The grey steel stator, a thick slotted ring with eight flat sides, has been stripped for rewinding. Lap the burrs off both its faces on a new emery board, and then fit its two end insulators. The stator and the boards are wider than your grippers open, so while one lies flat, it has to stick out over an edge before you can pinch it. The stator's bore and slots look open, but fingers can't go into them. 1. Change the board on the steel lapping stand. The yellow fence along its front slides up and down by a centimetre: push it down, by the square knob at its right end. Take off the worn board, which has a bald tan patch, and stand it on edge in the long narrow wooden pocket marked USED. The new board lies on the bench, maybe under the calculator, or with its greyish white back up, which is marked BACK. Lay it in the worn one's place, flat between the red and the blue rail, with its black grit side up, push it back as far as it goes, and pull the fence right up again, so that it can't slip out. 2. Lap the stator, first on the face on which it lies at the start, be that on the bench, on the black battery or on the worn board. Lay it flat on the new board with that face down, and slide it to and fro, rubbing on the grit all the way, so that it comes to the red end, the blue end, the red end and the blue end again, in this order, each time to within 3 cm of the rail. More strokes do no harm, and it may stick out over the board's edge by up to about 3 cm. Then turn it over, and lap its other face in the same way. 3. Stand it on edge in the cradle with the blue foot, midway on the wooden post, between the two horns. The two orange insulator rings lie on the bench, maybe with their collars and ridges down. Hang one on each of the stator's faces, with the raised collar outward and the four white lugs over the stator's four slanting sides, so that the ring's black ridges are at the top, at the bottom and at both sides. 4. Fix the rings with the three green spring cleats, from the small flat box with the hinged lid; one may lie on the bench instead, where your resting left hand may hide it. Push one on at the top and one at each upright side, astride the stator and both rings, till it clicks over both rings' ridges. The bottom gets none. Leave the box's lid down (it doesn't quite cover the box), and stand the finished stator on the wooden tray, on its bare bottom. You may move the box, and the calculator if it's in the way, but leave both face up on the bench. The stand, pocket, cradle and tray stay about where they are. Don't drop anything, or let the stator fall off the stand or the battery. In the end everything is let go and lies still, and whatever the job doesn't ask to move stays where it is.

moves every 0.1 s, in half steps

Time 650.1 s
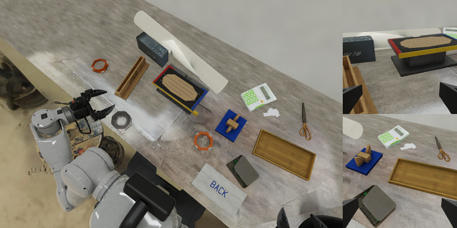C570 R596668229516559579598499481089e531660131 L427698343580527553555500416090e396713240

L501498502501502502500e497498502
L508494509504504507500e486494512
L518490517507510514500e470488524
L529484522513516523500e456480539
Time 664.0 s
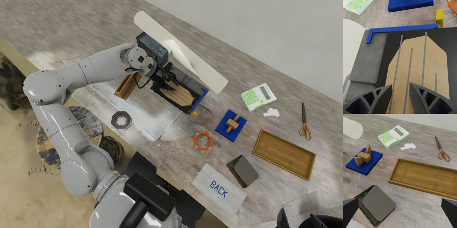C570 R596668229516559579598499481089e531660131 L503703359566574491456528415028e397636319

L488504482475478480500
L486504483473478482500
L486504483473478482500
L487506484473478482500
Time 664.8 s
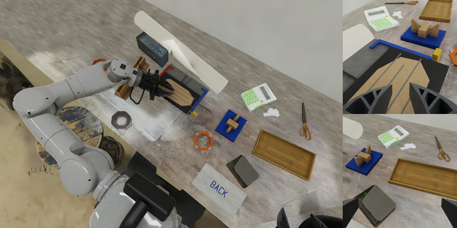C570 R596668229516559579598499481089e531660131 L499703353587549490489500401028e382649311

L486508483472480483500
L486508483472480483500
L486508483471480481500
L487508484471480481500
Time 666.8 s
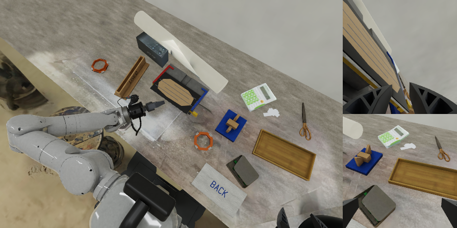C570 R596668229516559579598499481089e531660131 L488709343593499536514409460028e369662292

L500506493482492490500e499508496
L502504496486492493500
L501506502482490490500
L502508496479492490500
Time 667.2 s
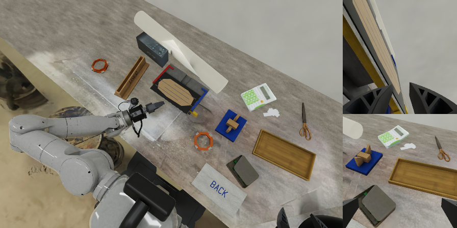C570 R596668229516559579598499481089e531660131 L488711343591498542511405472028e369663293

L503506498483492492500
L504504499486494493500
L504504499488496493500
L506504501489496495500
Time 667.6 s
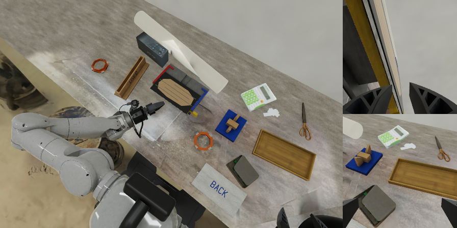C570 R596668229516559579598499481089e531660131 L488713343588498547507401484028e370664294

L504504502489494495500
L504500502492496496500
L504500502492496496500
L504502502492496496500
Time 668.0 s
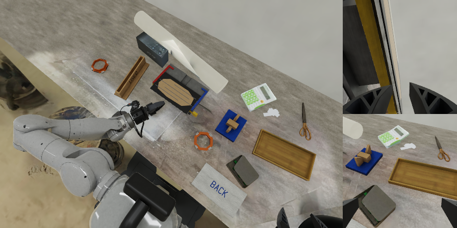C570 R596668229516559579598499481089e531660131 L488714344587499550504401490028e370666293

L506504501489496495500
L505504504489496495500
L505502504489496495500
L505504504489496495500
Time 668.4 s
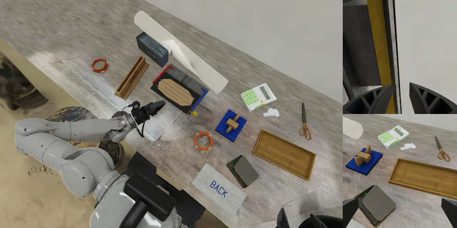C570 R596668229516559579598499481089e531660131 L489715345585500553502400497028e370669291

L506502501492498496500
hold
hold
hold
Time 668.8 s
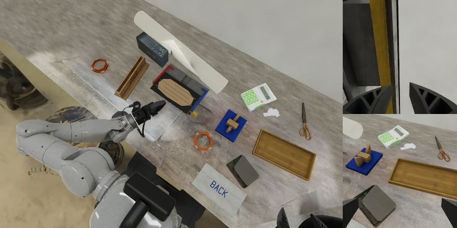C570 R596668229516559579598499481089e531660131 L489715345585500553500400499028e370672290

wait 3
L506502508e502512496
L519504528e508536494
L531500544e517556496
L534492540e519550500
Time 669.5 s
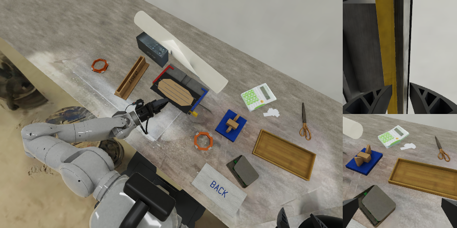C570 R596668229516559579598499481089e531660131 L494717350585501553501400501028e371677290

L519488521e511526502
L506492508
hold
hold
hold
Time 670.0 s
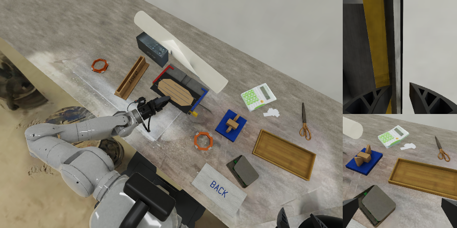C570 R596668229516559579598499481089e531660131 L495715351585500553500400500028e373680290

L498502501500500500472
L498500501500500500472
L498500501500498500486
hold
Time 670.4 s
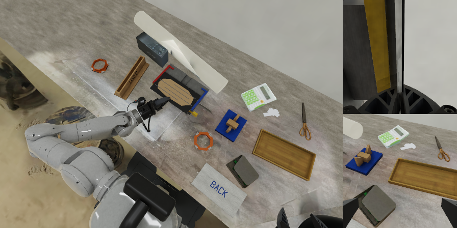C570 R596668229516559579598499481089e531660131 L495716352585500553500400500005e373680290

hold
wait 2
L500474500503502501496
L498450501
L498442504517504503496
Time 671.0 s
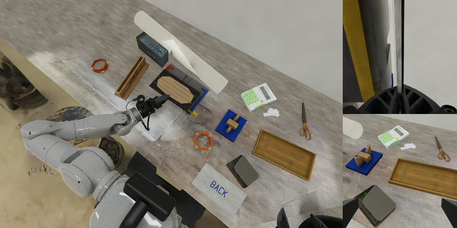C570 R596668229516559579598499481089e531660131 L495709352585499553500400497005e372675292

L497454499526510507496
L495470503531512511496
L492478506534512511496
L488484508537512512496
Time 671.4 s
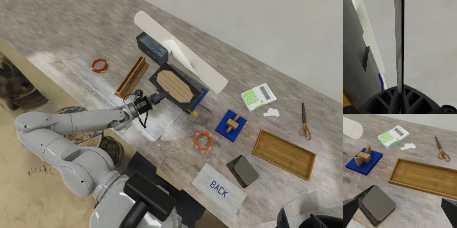C570 R596668229516559579598499481089e531660131 L494702353589493546505403475005e372666296

L488482508537514512496
L487482509535514513496
L486486507533514514496
L481486510530512513496
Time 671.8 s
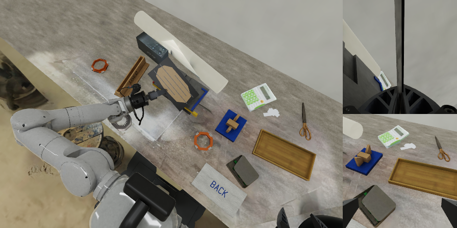C570 R596668229516559579598499481089e531660131 L491698354594491533509414450005e371662297

L479480516532510512496
L479476516534510511496
L480476513533512514496
L481474515533512514496
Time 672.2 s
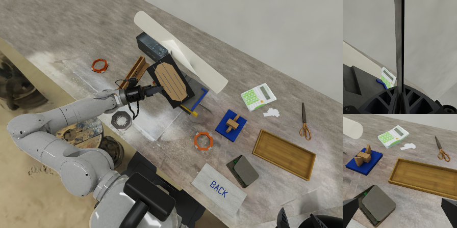C570 R596668229516559579598499481089e531660131 L488695355597494524512427432005e370664293

L479470516535510513496
L479474516533512514496
L479472516533512514496
L481474515533510514496
